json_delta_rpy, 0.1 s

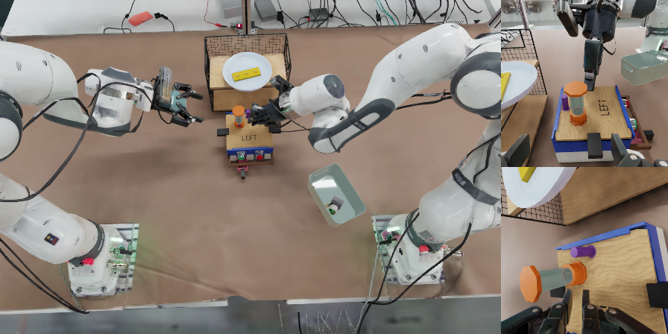R 387 -7 154, 19 59 -79, -14 -78 -62, 13. L 412 164 203, 3 -88 -47, -100 -2 -3, 83. Camera -185 17 1055, 40 -1 -91, -4 -100 -1

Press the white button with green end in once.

{"right": {"position": {"x": -10.6, "y": 5.0, "z": 1.2}, "rotation": {"roll": -2.5, "pitch": -0.5, "yaw": 0.5}, "grip": 0.08}}
